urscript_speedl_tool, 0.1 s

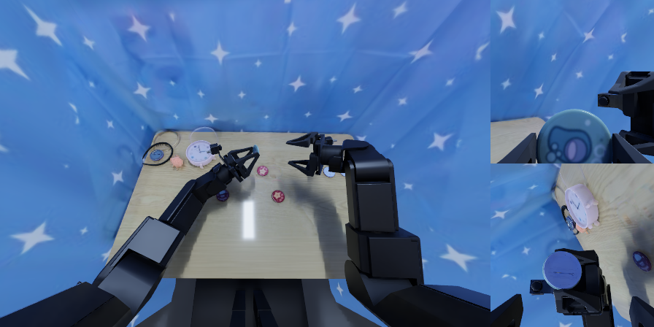R 147 407 274, -82 44 36, 22 84 -50, 69. L 28 428 287, 81 -32 50, 29 -52 -80, 48. Base. Camera 613, 1 87 50, 100 -1 0

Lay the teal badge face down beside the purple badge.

speedl(in_tool([-0.074, -0.068, 0.052, 0.38, -0.30, 0.09]), a=5) # right
rq_move(78) # right
speedl(in_tool([0.016, 0.002, 0.067, -0.29, 0.35, -0.09]), a=5) # left
rq_move(244) # left
set_base([0.000, 0.000, 0.00])
